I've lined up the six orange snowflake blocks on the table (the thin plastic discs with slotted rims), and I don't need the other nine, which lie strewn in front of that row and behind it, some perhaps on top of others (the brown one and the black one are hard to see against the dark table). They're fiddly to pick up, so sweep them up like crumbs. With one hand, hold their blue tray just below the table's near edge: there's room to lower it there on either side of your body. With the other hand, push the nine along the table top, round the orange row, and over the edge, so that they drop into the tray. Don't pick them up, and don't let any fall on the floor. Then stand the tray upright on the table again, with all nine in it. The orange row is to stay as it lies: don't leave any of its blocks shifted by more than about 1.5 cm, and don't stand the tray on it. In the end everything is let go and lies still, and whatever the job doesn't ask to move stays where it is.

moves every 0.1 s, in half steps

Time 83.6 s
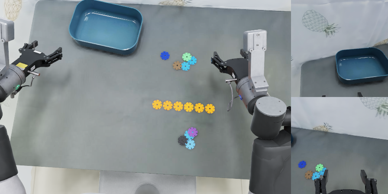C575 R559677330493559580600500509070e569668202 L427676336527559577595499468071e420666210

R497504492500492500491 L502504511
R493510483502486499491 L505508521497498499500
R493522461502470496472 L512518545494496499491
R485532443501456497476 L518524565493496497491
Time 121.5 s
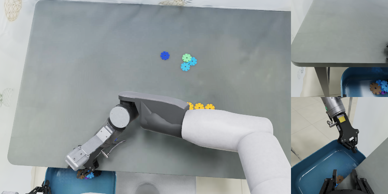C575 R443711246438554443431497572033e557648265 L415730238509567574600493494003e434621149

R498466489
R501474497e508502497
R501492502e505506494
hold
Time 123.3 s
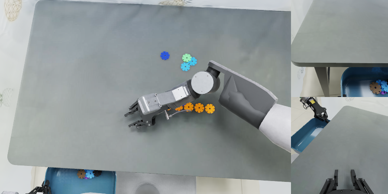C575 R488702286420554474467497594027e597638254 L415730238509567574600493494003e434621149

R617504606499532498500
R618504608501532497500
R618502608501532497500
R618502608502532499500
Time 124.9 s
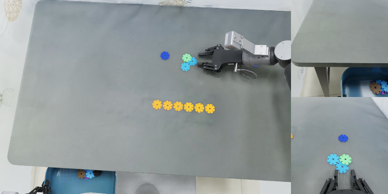C575 R544709338418555517519498598027e597636255 L415730238509567574600493494003e434621149

hold
hold
hold
hold
R498510501
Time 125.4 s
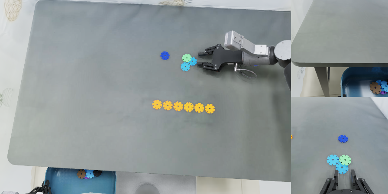C575 R544709338418555517519498598027e597636256 L415730238509567574600493494003e434621149

R497520502
R494520499
R495516496
R488510494
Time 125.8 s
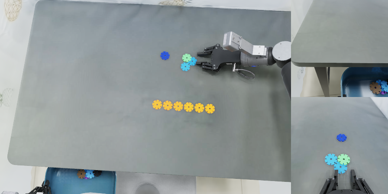C575 R543711339418554518520497598027e595637257 L415730238509567574600493494003e434621149

R479506490
R465504488500494500500
R461504486500490500500
R447502483500486500500
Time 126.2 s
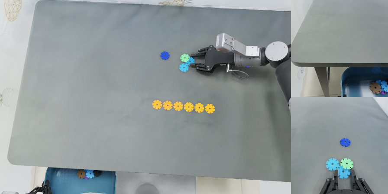C575 R538711338418554516517497598026e595638257 L415730238509567574600493494003e434621149

R438502480499484498500
R435504479497484499500
R436504478498486501500
R437504475500486500500
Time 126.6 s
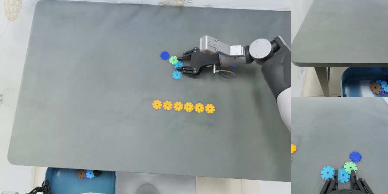C575 R526711334416554508508497600026e591638259 L415730238509567574600493494003e434621149

R440504473500484500500
R439504472499482498500
R441504470499482498500e479496519
R442502469500482500500
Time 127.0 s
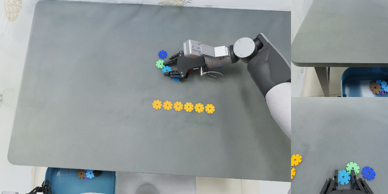C575 R514711329416554498496497600026e587639262 L415730238509567574600493494003e434621149

R446504467500482500500
R445504465499480498500
R443504464499480498500
R445504463500480500500
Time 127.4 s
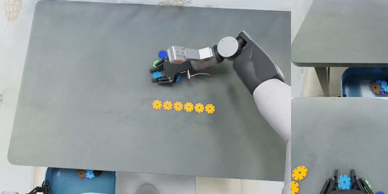C575 R504711324417555489485497599026e583639264 L415730238509567574600493494003e434621149

R448502463500480500500
R448502463500480500500
R448502460500482500500
R450504459499482498500
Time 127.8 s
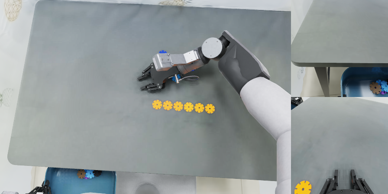C575 R493712316419554477471497596026e577639267 L415730238509567574600493494003e434621149

R448502456499482498500e476494514
R449500455500482500500e476492514
R454502454500480500500
R454502454500480500500
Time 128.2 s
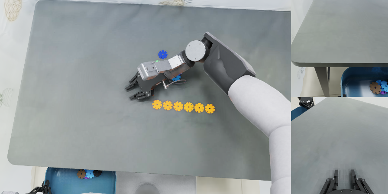C575 R483712307423554467459497591026e572639269 L415730238509567574600493494003e434621149

R451502454500482500500
R455502453500482500500
R455502449500480500500
R456502447500484500500
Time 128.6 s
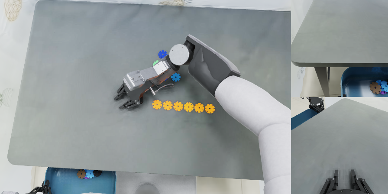C575 R476712300426554459450497587026e567640270 L415730238509567574600493494003e434621149

R456502447500486500500e484494509
R458502446499488498500e486492507
R461502447501488497500
R461502444500488500500
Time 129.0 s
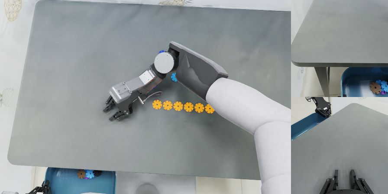C575 R467712289431555453443497582026e564639271 L415730238509567574600493494003e434621149

R463502443500486500500
R462502441500484500500
R460500442500484500500
R462502441500486500500
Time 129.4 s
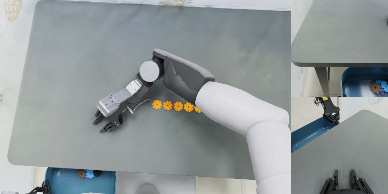C575 R460712280435555448436497577026e560640271 L415730238509567574600493494003e434621149

R464502440498488501500
R467502438497492499500
R467502438499494498500
R468502437
